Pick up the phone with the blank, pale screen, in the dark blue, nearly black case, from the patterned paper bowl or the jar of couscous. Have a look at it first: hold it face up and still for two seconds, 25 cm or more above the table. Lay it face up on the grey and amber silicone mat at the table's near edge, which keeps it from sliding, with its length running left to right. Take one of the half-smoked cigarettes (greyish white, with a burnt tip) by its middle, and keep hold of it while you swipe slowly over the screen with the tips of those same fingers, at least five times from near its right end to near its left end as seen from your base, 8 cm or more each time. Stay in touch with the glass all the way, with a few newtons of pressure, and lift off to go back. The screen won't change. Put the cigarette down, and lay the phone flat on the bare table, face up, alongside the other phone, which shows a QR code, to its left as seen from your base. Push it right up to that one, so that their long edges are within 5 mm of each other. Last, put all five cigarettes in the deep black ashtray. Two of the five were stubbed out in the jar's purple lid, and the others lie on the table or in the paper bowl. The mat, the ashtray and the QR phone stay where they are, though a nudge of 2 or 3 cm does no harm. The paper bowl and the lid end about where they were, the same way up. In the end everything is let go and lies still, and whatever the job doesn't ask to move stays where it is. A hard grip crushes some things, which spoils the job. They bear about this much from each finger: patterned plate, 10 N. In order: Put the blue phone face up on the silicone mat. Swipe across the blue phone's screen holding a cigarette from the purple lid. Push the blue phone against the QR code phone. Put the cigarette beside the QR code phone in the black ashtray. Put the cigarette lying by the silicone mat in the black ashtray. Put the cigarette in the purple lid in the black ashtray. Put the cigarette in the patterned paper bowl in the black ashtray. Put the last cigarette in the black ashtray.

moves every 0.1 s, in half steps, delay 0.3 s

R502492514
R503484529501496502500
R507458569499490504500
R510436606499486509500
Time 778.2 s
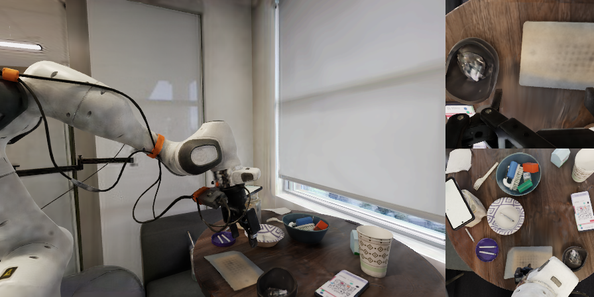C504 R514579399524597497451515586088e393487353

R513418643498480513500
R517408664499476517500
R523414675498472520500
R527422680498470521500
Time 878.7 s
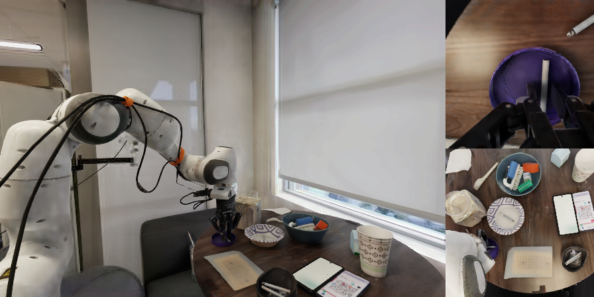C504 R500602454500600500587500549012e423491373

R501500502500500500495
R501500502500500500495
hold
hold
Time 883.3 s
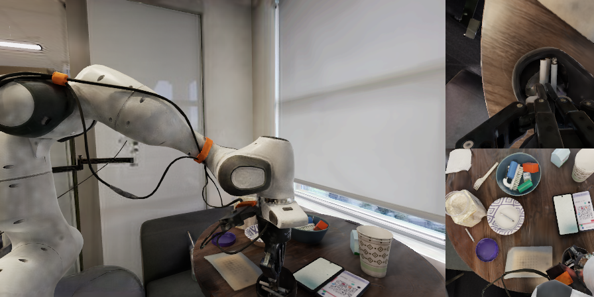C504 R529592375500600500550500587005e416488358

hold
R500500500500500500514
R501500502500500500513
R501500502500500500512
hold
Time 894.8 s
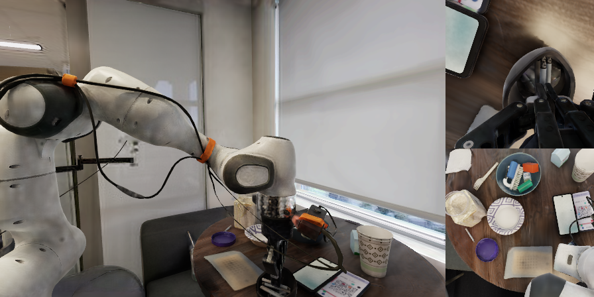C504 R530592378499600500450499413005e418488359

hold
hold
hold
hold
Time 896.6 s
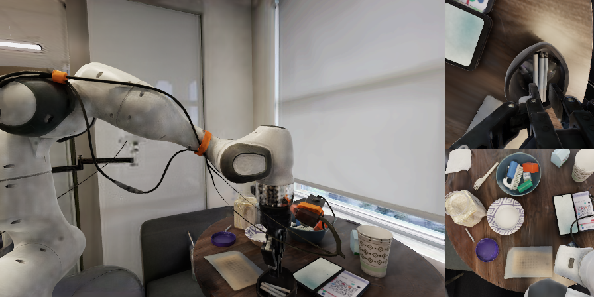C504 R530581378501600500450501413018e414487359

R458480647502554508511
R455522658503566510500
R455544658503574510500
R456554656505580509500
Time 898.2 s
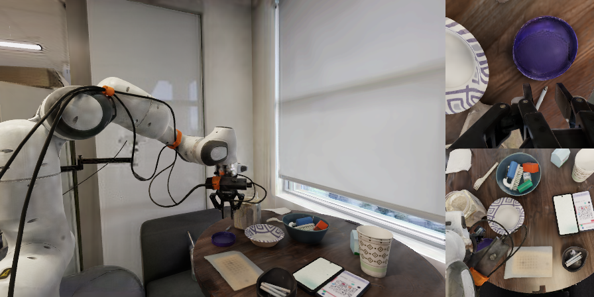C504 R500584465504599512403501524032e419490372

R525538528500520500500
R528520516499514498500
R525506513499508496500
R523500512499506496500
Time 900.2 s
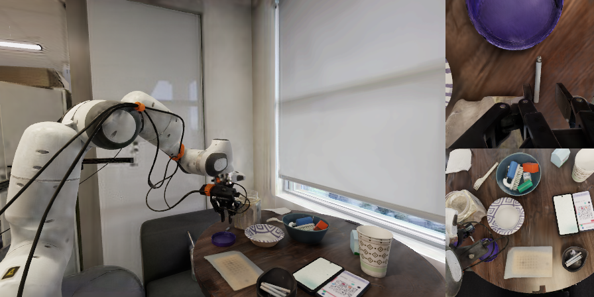C504 R501594477506599513410500544032e428494378

R497512497
R497528497
R497540497
R497552499
R500550500
R500546500
R500532500
R502522499
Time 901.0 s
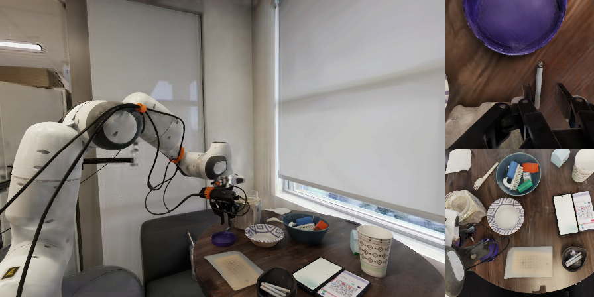C504 R501598476507599512410500544032e429494378

R502514499
R502510499
R502510499
R502510499
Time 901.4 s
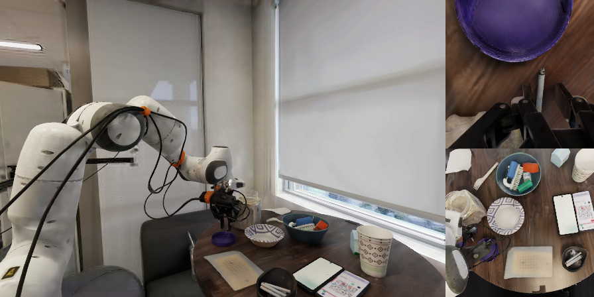C504 R501601476506599512410500544032e430495379

R502510499
R502508499
R502506499
hold
hold
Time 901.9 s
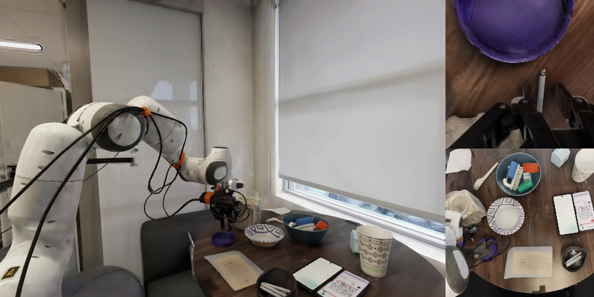C504 R501602476506599513410500544032e430495379

hold
hold
hold
hold
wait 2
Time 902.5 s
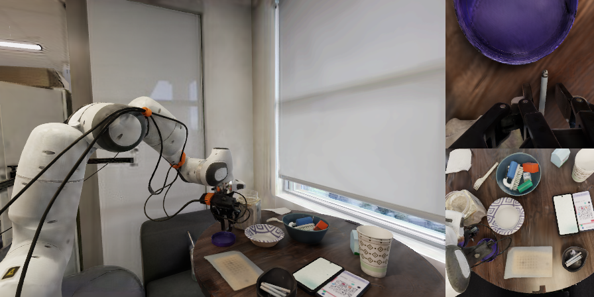C504 R501603476506599513410500544032e430495379

R498498501498502501468
R498498501498502501468
R498498501499502503471
R499500498499500503481
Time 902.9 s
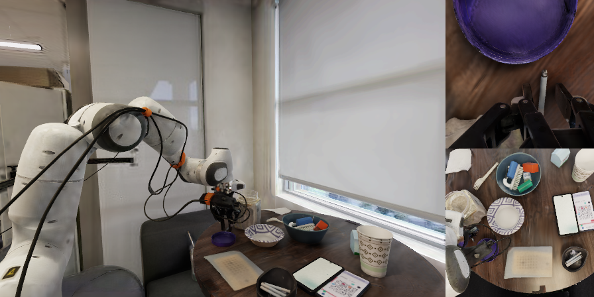C504 R501602476507599513410500545029e430495379

R501500496499500503492
R499500496499500503495
R499500498499500503495
R499500498499500503495
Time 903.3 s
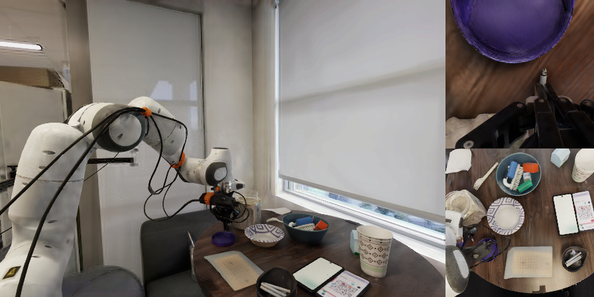C504 R501602477507599513411500545005e430495379

hold
hold
hold
hold
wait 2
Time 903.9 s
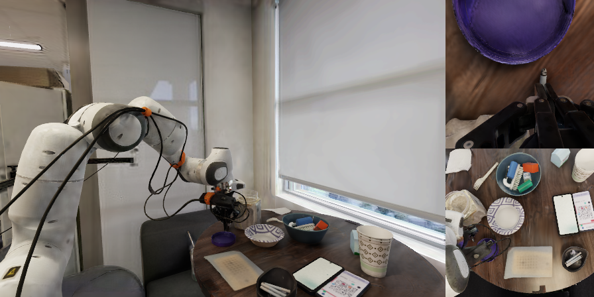C504 R501602476506599512411500545005e430495379

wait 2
R499486503
R499472503
R507444475502508499495
R513422446502518499495
R522412397501538497495
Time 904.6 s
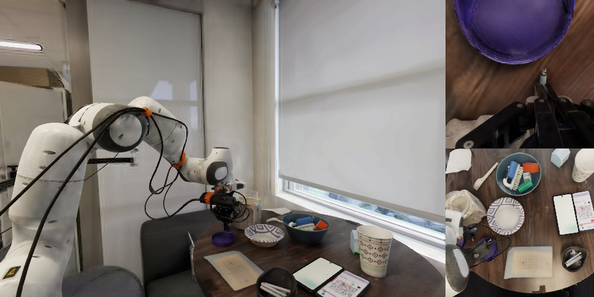C504 R501602476506599511411500545005e430495379

R529412357499556496495
R529420330499572496495
R523432317499580496495
R518444314499586496495
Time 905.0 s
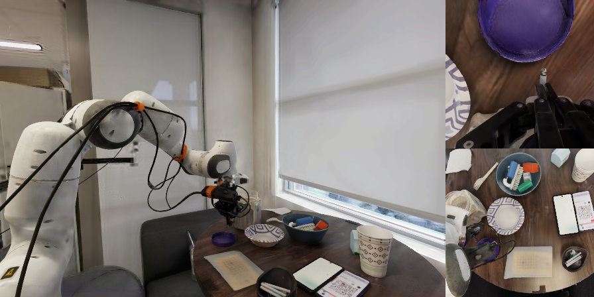C504 R506592468506599511418498558005e425492375

R516452315499590496495
R514462316499594496495
R516470317499596496495
R516480317499596496495
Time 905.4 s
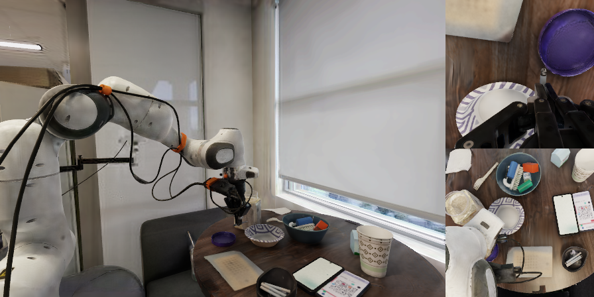C504 R514583442510599507449500586005e415488367

R519488318499594496495
R521496318497590497495
R523504317496588495495
R523508323494580495495
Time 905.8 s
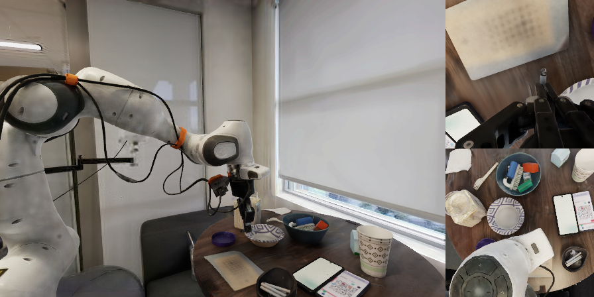C504 R520579416512599502495499600005e408487362

R523510330494572495495
R514528370495552497495
R506546406497536497495
R501560449496520495495
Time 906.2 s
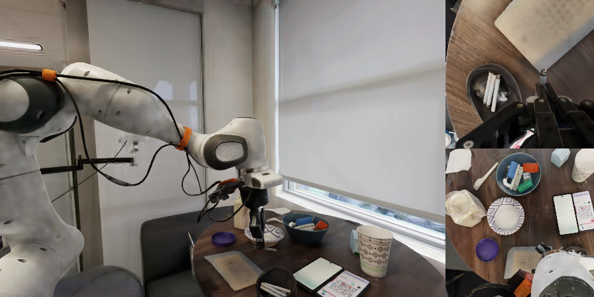C504 R526579390511599496536499593005e406487360

R503566476496510493495
R505558490496506493495
R506544492496504493495
R506526494498502492495
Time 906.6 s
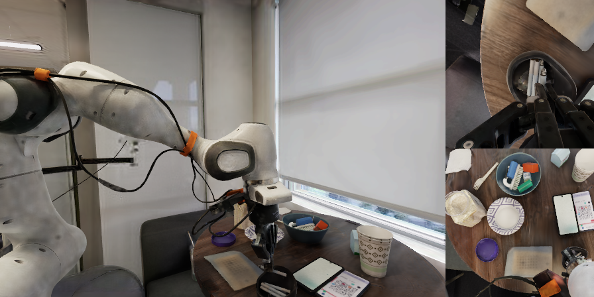C504 R526586378509599495549500587005e407487359

R506512494498502492495
R504506492497502490495
R504502492497502490495
R504502492497500490495
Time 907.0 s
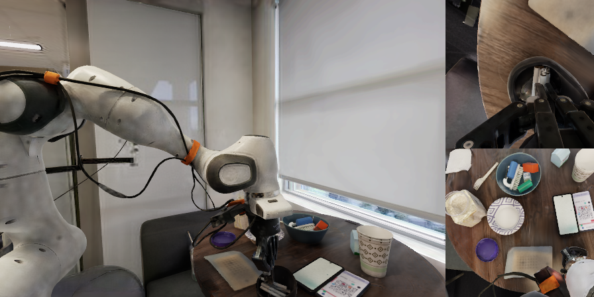C504 R527591378508600494550501587005e410487359

R502504493498500492495
R498504492496500495495
R496500493
R496496495
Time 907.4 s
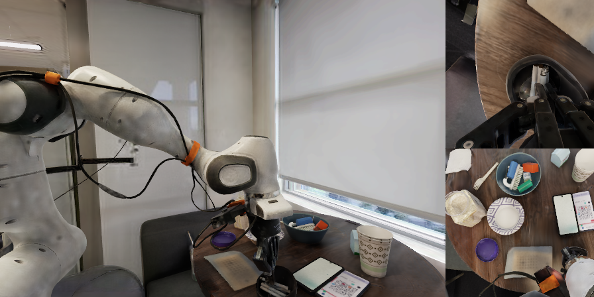C504 R528591378510599494550500587005e410487359

R497494499
R498494501
hold
hold
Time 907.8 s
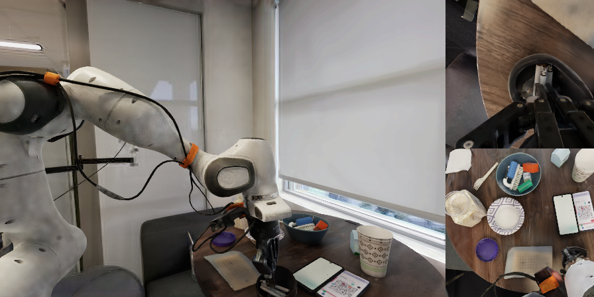C504 R527592377511599493550501587005e409487359

hold
hold
hold
R500502500500500500514
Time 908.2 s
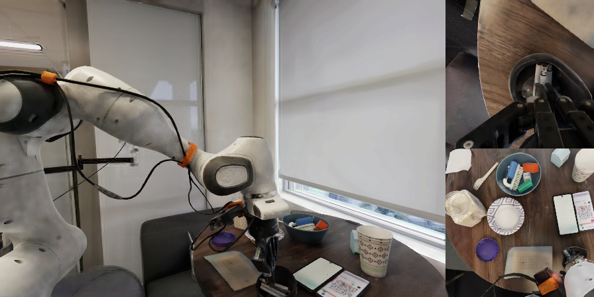C504 R527591377512599493550500587005e408487359

R500502500500500500513
R500502500500500500512
hold
R502486499
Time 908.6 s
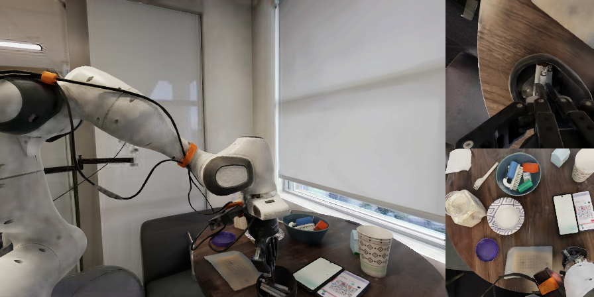C504 R527591377512599493550501587015e408487359

R502470499
R487426500503500501500
R474388498504500505500
R434374495509500516500
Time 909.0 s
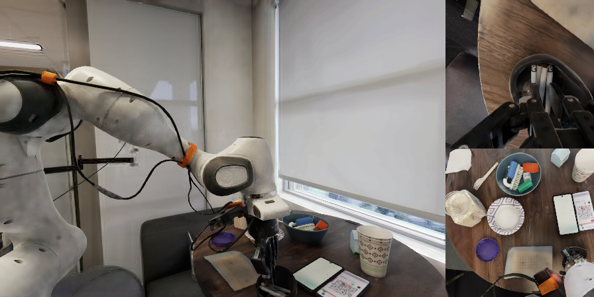C504 R527591377512599493550500587018e408487359

R400378495516500524500
R403406497516498524540
R418434500516494518540
R447464506512494513540
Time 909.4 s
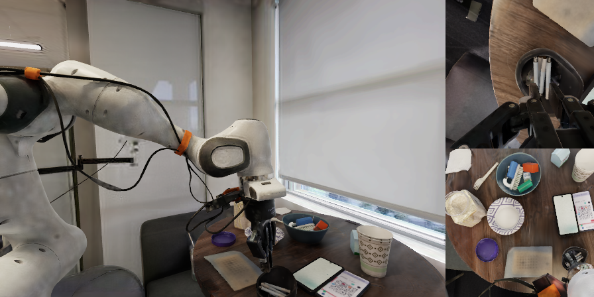C504 R521577376508599493552502585018e400487359

R470484511511494509540
R481496512509494510540
R487500512509492508538
R487498512509492508528
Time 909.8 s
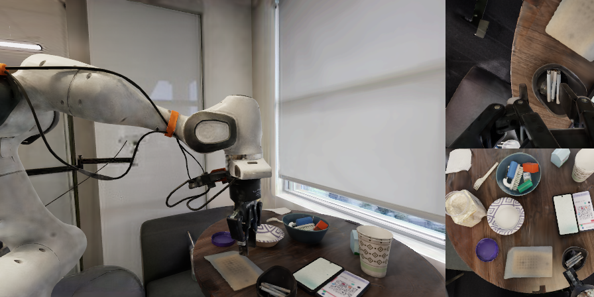C504 R513568374503600496553502585049e393487358

R489498512509494508519
R491498511508494506509
R496496508505496503500
R500496506
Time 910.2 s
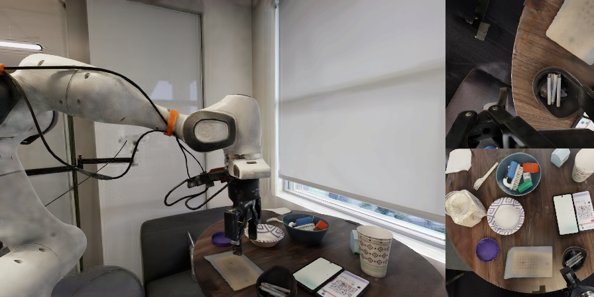C504 R511569375501600498552501586088e392487358

R501494504
R503494503
R504496501
hold
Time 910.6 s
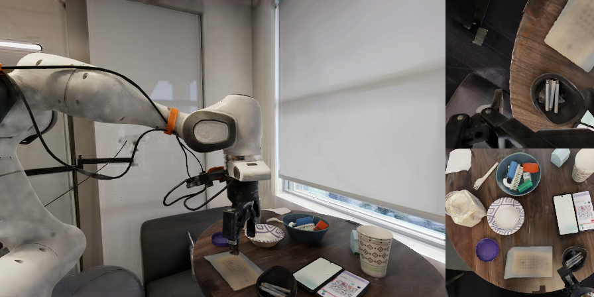C504 R510569376500600500550500587088e392487357

hold
hold
hold
hold
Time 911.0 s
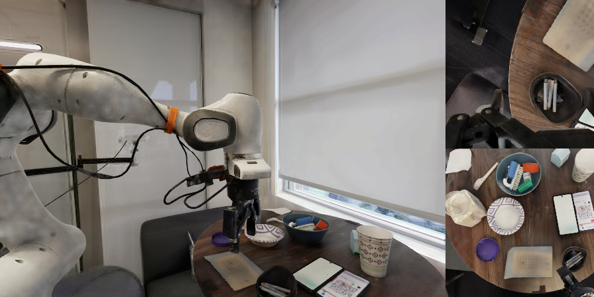C504 R511568376500600500550500587088e392487357

hold
hold
hold
hold
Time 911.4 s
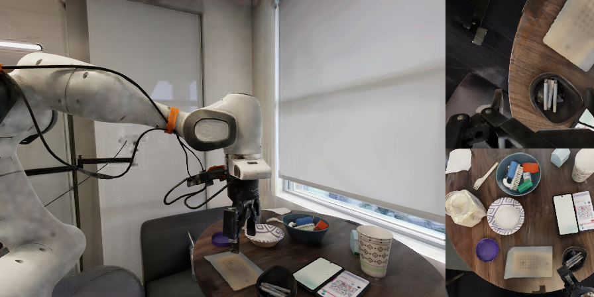C504 R511568376500600500550500587088e393487357

hold
hold
hold
hold
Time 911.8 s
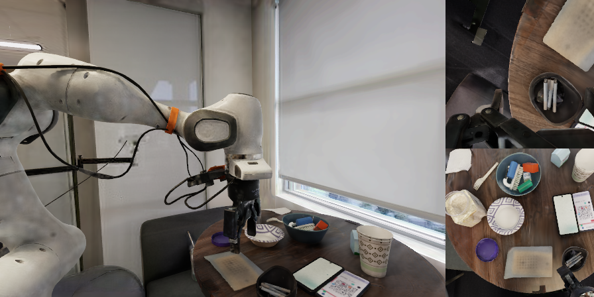C504 R511568376500600500550500587088e393487357

hold
hold
hold
hold
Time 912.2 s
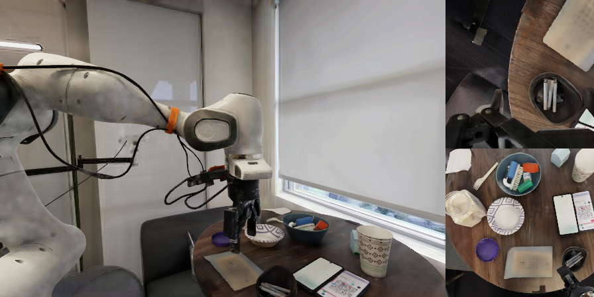C504 R511568376500600500550500587088e393487357

done
